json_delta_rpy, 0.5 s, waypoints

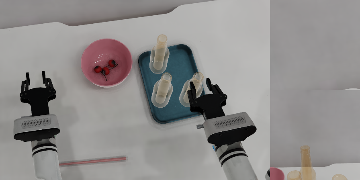R 375 -155 190, 92 3 -39, 4 -100 0, 35. L 493 256 136, 98 6 -19, 1 -97 -23, 34. Camera 120 57 1033, 31 -6 -95, -18 -98 0

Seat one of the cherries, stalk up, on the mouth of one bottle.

{"right": {"position": {"x": -11.0, "y": -47.2, "z": 33.2}, "rotation": {"roll": 0.7, "pitch": -0.2, "yaw": 16.0}, "grip": 0.55}, "left": {"position": {"x": -8.5, "y": -48.8, "z": 13.2}, "rotation": {"roll": 13.4, "pitch": 14.8, "yaw": 6.4}, "grip": 0.52}}
